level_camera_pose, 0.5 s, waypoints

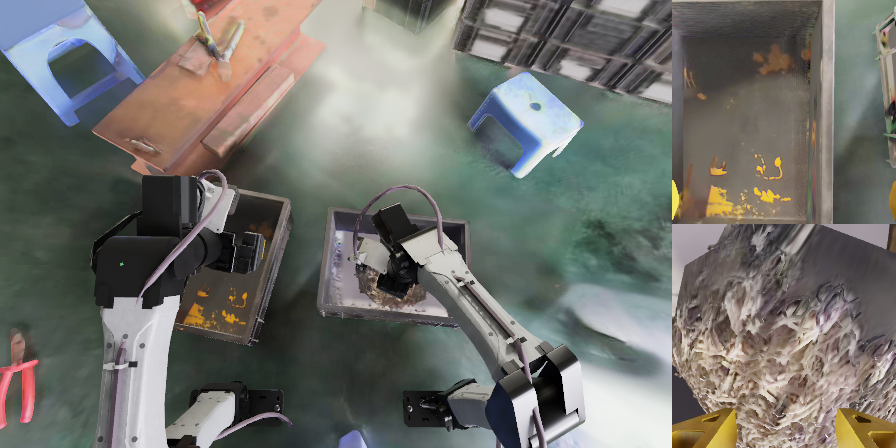R 139 771 203, 0 99 10, 41 -9 91, 43. L -188 593 218, 9 89 44, 98 0 -20, 94. Camera 877, 1 92 39, 100 -1 0
R535693301500599510541491591043 L453648304509589544598500480094

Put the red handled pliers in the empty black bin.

R534691301499599513542489590000
